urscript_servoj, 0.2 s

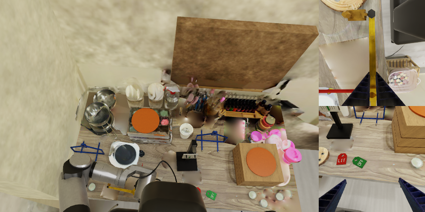R joints 69 -46 1 -130 -21 -6 -80, 141 -338 109, 79 12 -60, 14 -99 -1, 103. L joints -61 37 -81 -120 53 86 87, 204 66 57, 0 -1 -100, -99 12 0, 12. Camera 31 14 1301, 48 1 -88, 7 -100 2
servoj([1.1996, -0.7984, 0.0133, -2.2632, -0.3705, -0.0993, -1.3996]) # right
rq_move(0) # right
servoj([-1.0718, 0.6451, -1.4207, -2.0953, 0.9212, 1.5049, 1.5201]) # left
rq_move(225) # left

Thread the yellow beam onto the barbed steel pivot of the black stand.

servoj([-1.0758, 0.6840, -1.3437, -2.1255, 0.9734, 1.5016, 1.4684]) # left
rq_move(255) # left
